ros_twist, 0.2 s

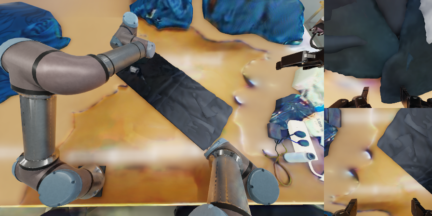R 374 -430 408, 45 1 -89, 2 100 2, 88. L 807 229 34, 23 26 -94, -73 68 0, 54. Camera 77 1 759, 39 -1 -92, -1 -100 0

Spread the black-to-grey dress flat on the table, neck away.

right_twist: {linear: {x: 0.000, y: 0.000, z: 0.000}, angular: {x: 0.00, y: 0.00, z: 0.00}}
right_gripper: {position: 0.088}
left_twist: {linear: {x: 0.001, y: -0.003, z: -0.012}, angular: {x: 0.00, y: 0.00, z: 0.00}}
left_gripper: {position: 0.055}
